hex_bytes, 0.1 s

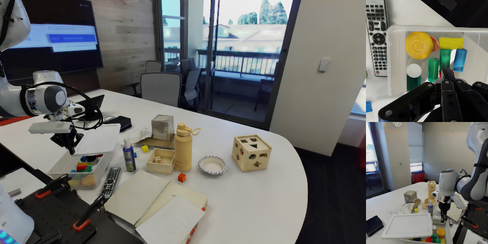R -491 454 648, 0 100 0, -100 0 -7, 0. Camera 643, 0 44 90, 100 1 0

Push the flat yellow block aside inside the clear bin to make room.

7977898858038007BBFF6
